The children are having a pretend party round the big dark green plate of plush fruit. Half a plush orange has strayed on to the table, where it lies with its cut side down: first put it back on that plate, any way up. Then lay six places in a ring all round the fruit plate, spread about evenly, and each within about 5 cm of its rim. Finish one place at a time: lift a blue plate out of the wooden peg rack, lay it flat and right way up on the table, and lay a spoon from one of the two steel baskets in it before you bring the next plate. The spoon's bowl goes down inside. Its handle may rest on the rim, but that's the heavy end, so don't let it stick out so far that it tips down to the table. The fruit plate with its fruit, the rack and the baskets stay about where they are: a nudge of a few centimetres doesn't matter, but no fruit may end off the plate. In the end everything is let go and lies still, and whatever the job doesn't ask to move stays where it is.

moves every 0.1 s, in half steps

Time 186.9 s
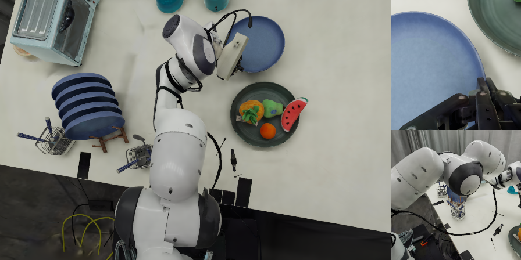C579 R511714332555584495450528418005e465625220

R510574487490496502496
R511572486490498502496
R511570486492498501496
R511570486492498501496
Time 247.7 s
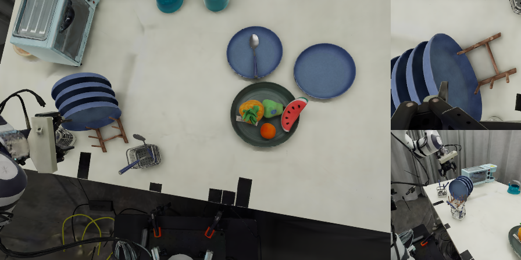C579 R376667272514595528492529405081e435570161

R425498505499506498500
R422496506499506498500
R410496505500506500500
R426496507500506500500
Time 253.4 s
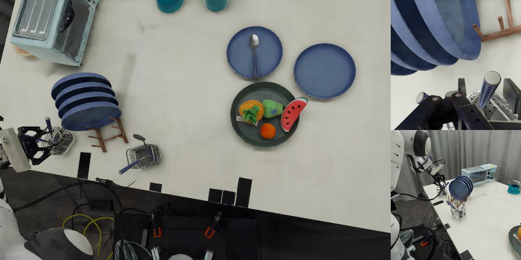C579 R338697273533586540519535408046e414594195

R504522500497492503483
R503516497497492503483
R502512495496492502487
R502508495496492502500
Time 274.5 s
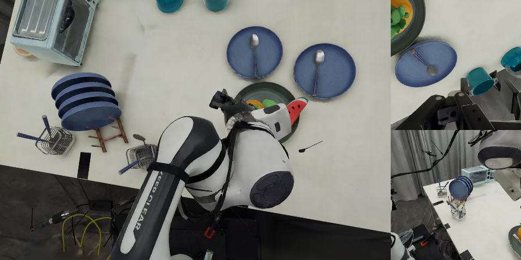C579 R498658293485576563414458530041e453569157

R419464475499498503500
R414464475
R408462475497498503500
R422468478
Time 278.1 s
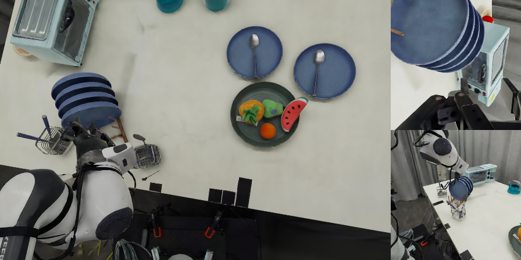C579 R395653277443553564450417524041e442568136

R449552490505492520500
R452548491505492522500
R454546490508492523500
R458544490506492519500
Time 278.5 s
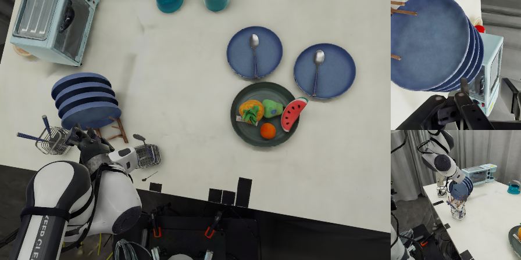C579 R389661275437545563460412523041e442568142

R466534493507492516500
R472526495506494513500
R477518497506494513500
R479514498507494510500
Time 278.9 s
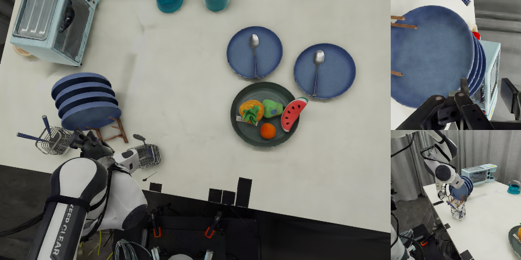C579 R385666273433541562466409522041e442568146

R484512498506496508500
R487512499506496508500
R487510499506496508500
R487510499506496508500
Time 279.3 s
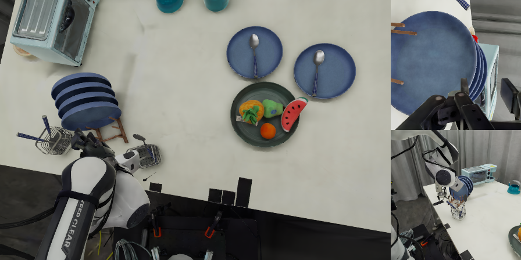C579 R384669273431538562469408522041e441568148

R489506500507496506500
R492502501506496504500
R495496502507496501500
R495494504507496501500
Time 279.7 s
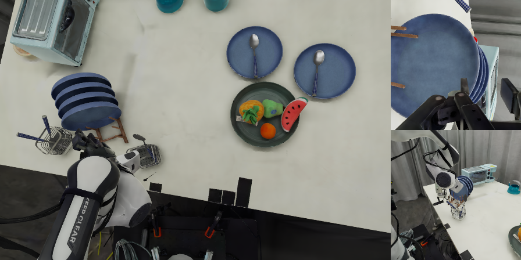C579 R383670272431537562470407522041e441568150

R495492504507498501500
R495492504505498502500
R497494503
hold
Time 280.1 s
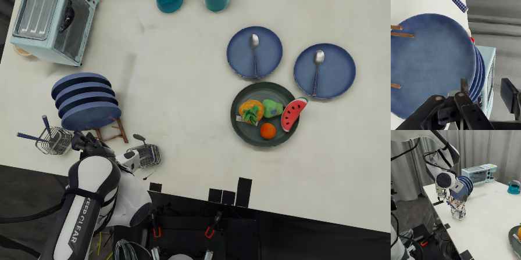C579 R382669273430535562470407520041e441568150

hold
hold
hold
hold
R482508514
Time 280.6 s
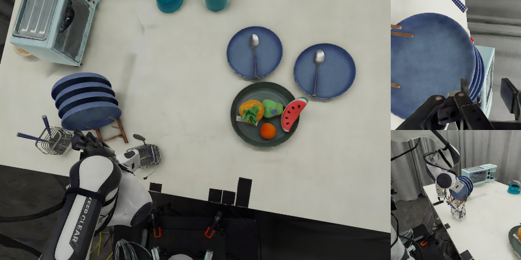C579 R382669273430535562471406519041e441568151

R467516528
R444526547
R428532560
R431534561
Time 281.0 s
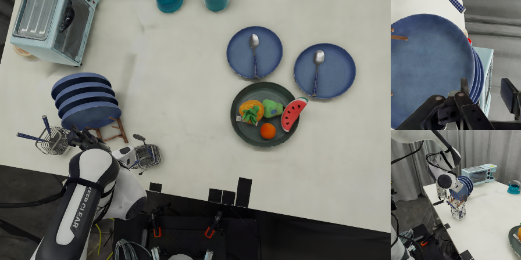C579 R376671277429533562472406518041e440569157

R436536562
R446534555
R452530550
R457524541
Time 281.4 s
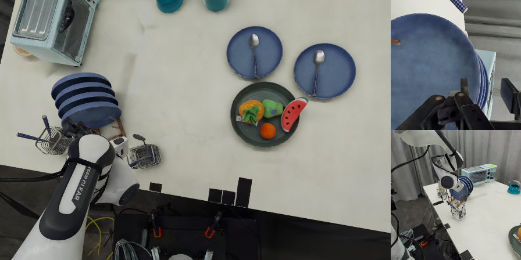C579 R370675284429533562472406518041e439571167

R463518534
R467514528
R471512524
R474510520
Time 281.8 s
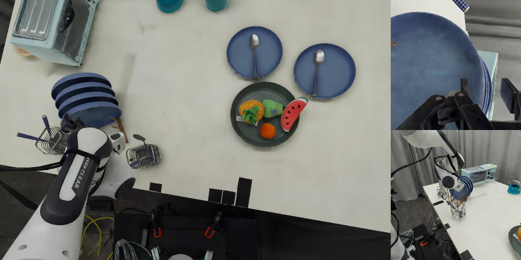C579 R366677287429533562472406518041e438573172

R474510520
R476510520
R477510517
R482508513498500495480
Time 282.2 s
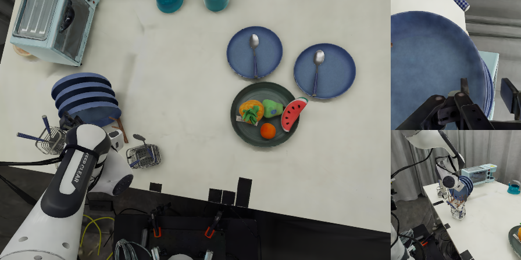C579 R364678289429533562472406518039e437574175

R484506509498500495480
R487504506498500496483
R487502506498500496494
R489500505
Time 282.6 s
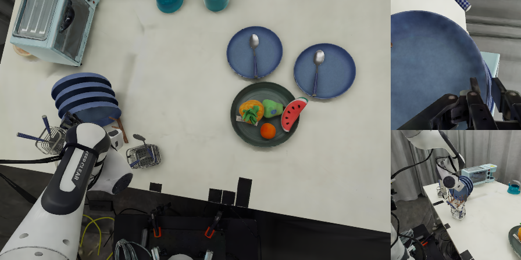C579 R364679290429533562472406518021e437575176

R491500504
R493500503
R496502502
hold
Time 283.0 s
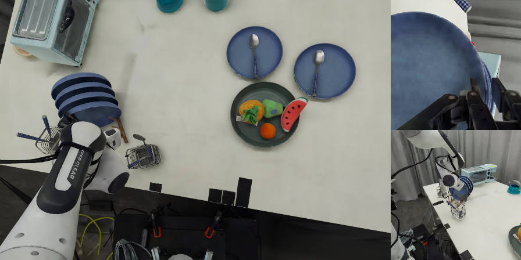C579 R362679290429534562470406518021e436575176

hold
hold
R502498499498500501480
R502498499500500500480
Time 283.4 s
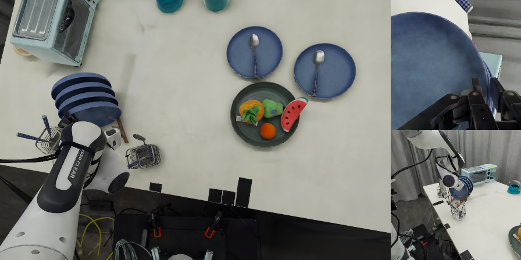C579 R362679290429535562470406518012e436575176

R502498499500500500483
R502498499498500501494
hold
hold
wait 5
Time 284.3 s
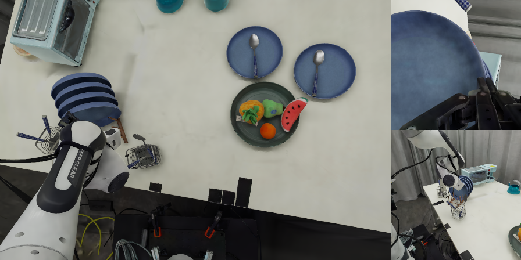C579 R362679290429535562470406518004e436575176

hold
hold
hold
hold
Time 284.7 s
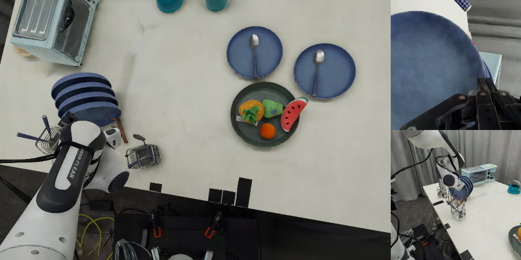C579 R363679290429535562471406519004e436575176

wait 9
R503472492504500500496
R505442487508500503496
R503404488508500503496
R502368490508500503496
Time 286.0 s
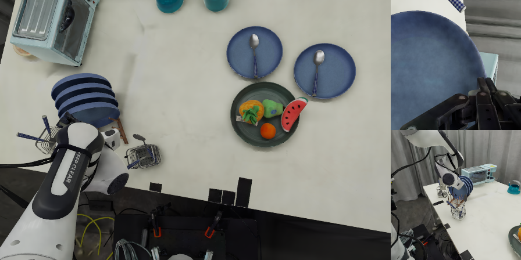C579 R363674289429534562471406519004e437573172

R503340488507500501496
R507328482506500499496
R539338478500494491496
R569356478495488485496
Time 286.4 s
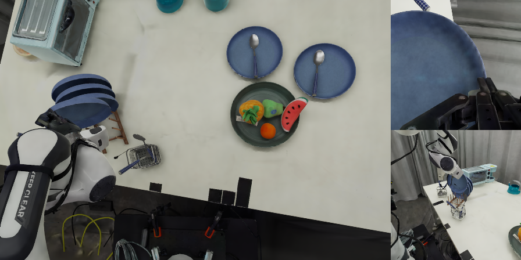C579 R365654287428537559468407519004e438569159

R561398484497492488496
R542436492500496496496
R517472494
R503490497
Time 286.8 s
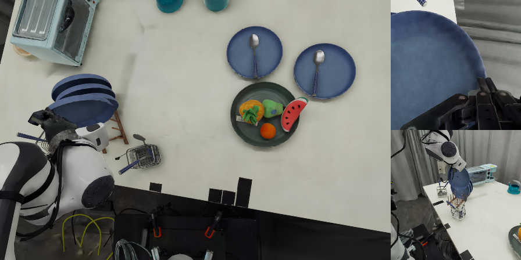C579 R372645285429542557463409520004e440568149

R496490502
R495484504
R494482507505498502496
R496482506
